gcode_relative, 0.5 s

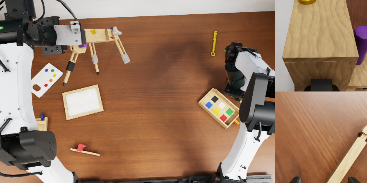R 335 -400 20, -27 -42 -87, -82 57 -2, 36. L 460 228 291, 52 -34 -79, -84 -4 -53, 14. Camera 27 32 896, 37 -2 -93, -5 -100 0

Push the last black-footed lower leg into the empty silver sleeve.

T1 G91 G1 X-0.2 Y0.2 Z-0.3 A-0.1 B0.2 C0.1 S36.5
T2 G91 G1 X0.0 Y0.0 Z0.0 A0.0 B0.0 C0.0 S0.0
